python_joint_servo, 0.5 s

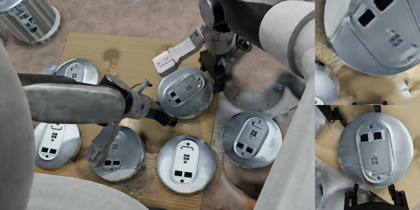R joints 86 18 -127 -57 30 -3 54, 476 -109 31, -8 16 -98, 84 54 2, 60. L joints -65 24 102 -96 72 -31 -49, 378 -6 25, 31 -22 -93, 60 80 1, 53. Camera 31 -196 869, 39 22 -89, 15 -97 -18
right.servo_j([1.507, 0.316, -2.212, -0.997, 0.518, -0.059, 0.948])
right.gripper.move(0.060)
left.servo_j([-1.131, 0.419, 1.777, -1.672, 1.253, -0.550, -0.863])
left.gripper.move(0.053)

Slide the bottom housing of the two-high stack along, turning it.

right.servo_j([1.469, 0.205, -2.249, -0.811, 0.395, -0.411, 1.006])
right.gripper.move(0.056)
left.servo_j([-1.013, 0.240, 1.690, -1.621, 1.132, -0.267, -1.212])
left.gripper.move(0.050)
